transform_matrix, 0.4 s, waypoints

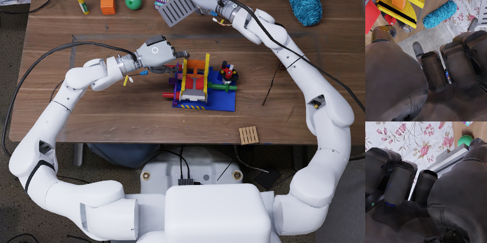R 728 -1 288, 61 12 -79, -62 -55 -56, 76, tips -67 -126 231, -67 -217 231, -25 -142 130, -7 -151 124, 12 -154 121. L 514 47 236, 30 -49 -82, 53 -63 57, 36, tips -55 143 227, -55 188 228, -20 146 129, -1 148 123, 18 153 118. Camera -14 54 1279, 29 -1 -96, -2 -100 0
right matrix: 0.497 -0.619 0.608 0.728 -0.828 -0.549 0.117 -0.001 0.262 -0.561 -0.785 0.288; gripper: 0.076; thumb: -0.067 -0.126 0.231; index: -0.067 -0.217 0.231; middle: -0.025 -0.142 0.130; ring: -0.007 -0.151 0.124; little: 0.012 -0.154 0.121
left matrix: 0.793 0.529 0.302 0.514 0.605 -0.628 -0.489 0.047 -0.070 0.571 -0.818 0.236; gripper: 0.036; thumb: -0.055 0.143 0.227; index: -0.055 0.188 0.228; middle: -0.020 0.146 0.129; ring: -0.001 0.148 0.123; little: 0.018 0.153 0.118

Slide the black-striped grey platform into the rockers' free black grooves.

right matrix: 0.653 -0.384 0.653 0.699 -0.576 -0.811 0.099 0.028 0.491 -0.441 -0.751 0.303; gripper: 0.033
left matrix: 0.793 0.529 0.302 0.514 0.605 -0.628 -0.489 0.047 -0.069 0.570 -0.819 0.236; gripper: 0.038
